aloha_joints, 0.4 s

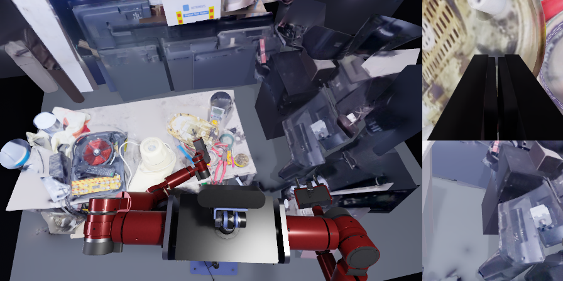R joints 51 -91 78 117 -50 -14 -153, 286 -433 261, 93 2 -36, 13 -95 29, 78. L joints -105 -114 140 -53 35 57 1, 532 97 96, 60 -9 -79, -75 -40 -53, 1. Camera -85 47 1392, 46 1 -89, 3 -100 1
[-1.835, -1.995, 2.450, -0.921, 0.607, 0.998, 0.025, 0.02, 0.891, -1.583, 1.357, 2.043, -0.878, -0.241, -2.678, 1.00]

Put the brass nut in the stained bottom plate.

[-1.880, -1.961, 2.450, -0.912, 0.513, 0.946, 0.025, 0.00, 0.891, -1.583, 1.357, 2.043, -0.878, -0.241, -2.678, 0.99]
